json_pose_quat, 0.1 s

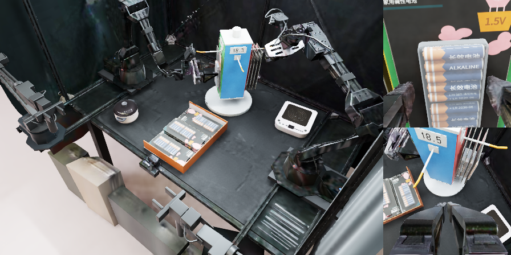R 131 -190 354, 23 55 -81, 92 -40 -1, 0. L 138 59 191, 74 -67 -2, -67 -74 -2, 55. Camera -758 -557 963, 53 44 -73, 64 -77 0
{"right": {"position": [0.131, -0.190, 0.354], "rotation": [0.174, -0.795, -0.521, -0.258], "gripper": 0.000}, "left": {"position": [0.138, 0.059, 0.191], "rotation": [0.248, 0.664, -0.262, 0.655], "gripper": 0.055}}

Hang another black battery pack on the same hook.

{"right": {"position": [0.131, -0.190, 0.355]}, "left": {"position": [0.117, 0.075, 0.191], "rotation": [0.242, 0.668, -0.279, 0.646]}}
